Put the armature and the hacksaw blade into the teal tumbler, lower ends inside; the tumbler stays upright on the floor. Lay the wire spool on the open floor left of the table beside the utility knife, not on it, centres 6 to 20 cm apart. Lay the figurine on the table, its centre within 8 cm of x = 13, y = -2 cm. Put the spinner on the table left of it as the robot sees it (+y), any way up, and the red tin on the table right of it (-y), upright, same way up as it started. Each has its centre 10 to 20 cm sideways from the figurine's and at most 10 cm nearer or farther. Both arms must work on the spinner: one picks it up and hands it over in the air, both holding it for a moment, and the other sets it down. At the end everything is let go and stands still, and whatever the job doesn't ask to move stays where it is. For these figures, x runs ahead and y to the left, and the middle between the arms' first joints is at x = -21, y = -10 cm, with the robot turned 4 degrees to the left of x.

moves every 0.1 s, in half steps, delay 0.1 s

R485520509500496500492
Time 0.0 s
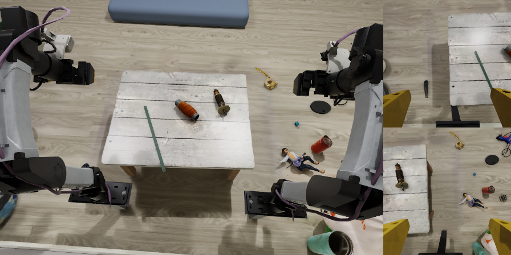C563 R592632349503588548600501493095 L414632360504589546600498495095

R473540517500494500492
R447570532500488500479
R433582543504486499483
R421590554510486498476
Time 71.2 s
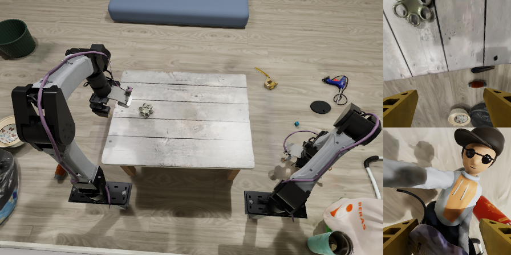C563 R640759343527593523537468587072 L425684368500600500481500402078

R490474514500496500500
R476450525500490500500
R455412541500482500500
R435388555500474500500
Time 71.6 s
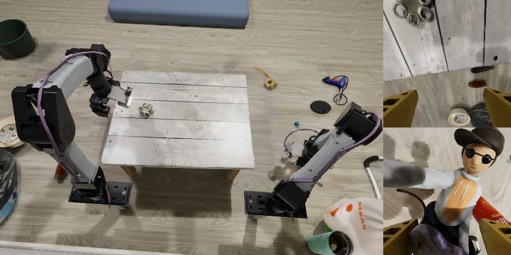C563 R639751346529592526534465588072 L425684368500600500481500402078

R417378555496470503500
R409378546493470505500
R404384532487472509500
R401388523484472511500
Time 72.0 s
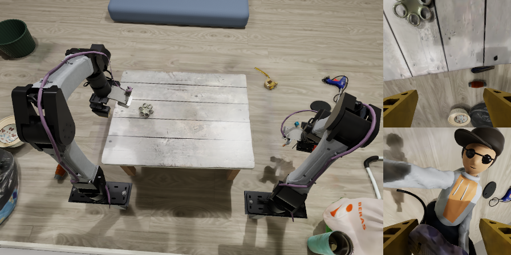C563 R628727360527590535516460590072 L425684368500600500481500402078

R400390519484472511500
R403386523483472509500
R397384526485470507500
R393386525485470507500
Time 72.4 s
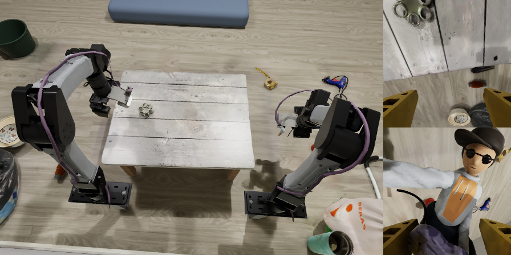C563 R613706367520590538500461592072 L425684368500600500481500402078

R378404523485466507500
R372420524485464505500
R356448525485460505500
R349468529486458503500
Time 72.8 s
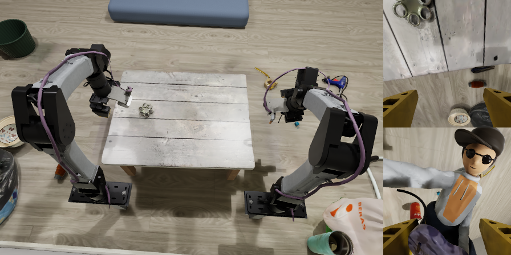C563 R593690374511591540480463591072 L425684368500600500481500402078

R342484528488456502500
R341498530490458502500
R340510528490458500500
R340514524490460500500
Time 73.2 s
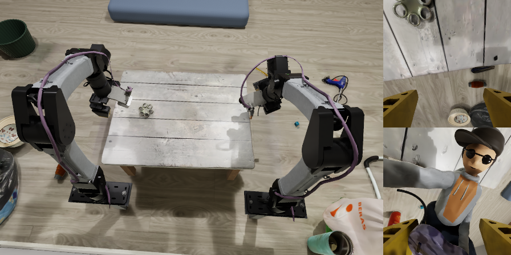C563 R566687380500592540456464582072 L425684368500600500481500402078

R338512517492460500500
R337508513494462499500
R336508503494462499500
R336510497494464499500
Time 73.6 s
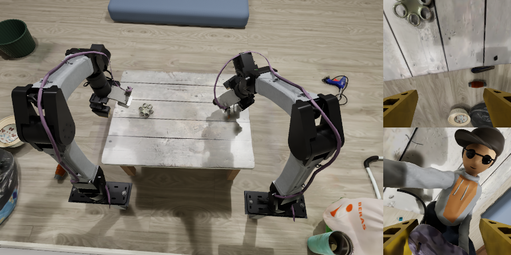C563 R539687382490592538437464569072 L425684368500600500481500402078

R338512484494464499500
R340514473493464497500
R350514463493468497500
R362514459493470497500
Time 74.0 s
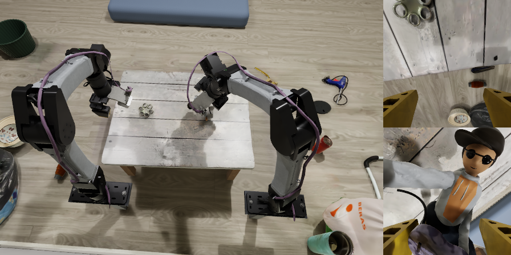C563 R512686379482592535424464554072 L425684368500600500481500402078

R391516462493476497500
R412520466493482495500
R442532474493488495500
R460542483493492495500
